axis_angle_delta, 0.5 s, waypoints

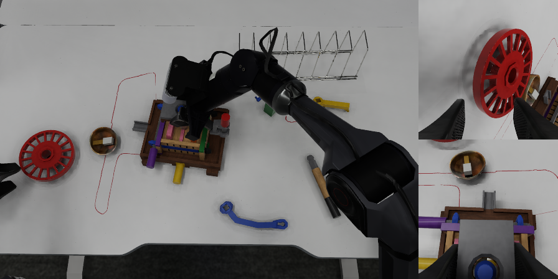R 383 65 138, 8 61 -78, 99 -12 0, 44. L 260 415 65, 57 -47 -67, 53 -41 74, 41. Camera -7 -10 853, 42 1 -91, 2 -100 -1

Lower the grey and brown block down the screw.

right position: 0.1 -0.2 -2.7; rotation: -0.54 0.61 -0.58 1.4; gripper: 0.0
left position: 0.0 0.0 0.0; gripper: 4.2
